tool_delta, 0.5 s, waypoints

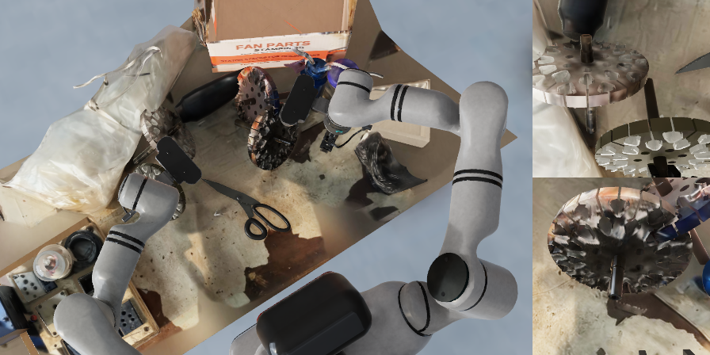R 136 1396 339, -2 100 3, 39 -2 92, 41. L -234 1383 205, -13 98 13, 66 19 -73, 14. Camera 1477, 0 98 18, 100 0 0

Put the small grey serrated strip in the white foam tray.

R458538467499502525496 L481544494500500508486
